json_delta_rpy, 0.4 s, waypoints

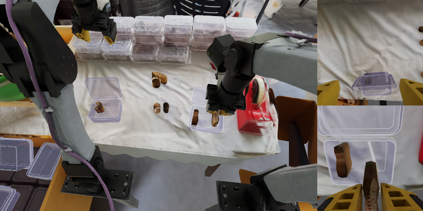R 225 -119 97, 9 5 -99, -9 -99 -6, 17. L 388 273 231, 19 9 -98, -1 -100 -9, 65. Camera -83 7 548, 57 11 -82, 11 -99 -5

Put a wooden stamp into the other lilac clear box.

{"right": {"position": {"x": 5.6, "y": -1.9, "z": 1.2}, "rotation": {"roll": 1.6, "pitch": -3.2, "yaw": -1.8}, "grip": 0.00}, "left": {"position": {"x": 7.4, "y": -100.4, "z": -86.1}, "rotation": {"roll": -2.5, "pitch": 5.2, "yaw": -10.9}}}
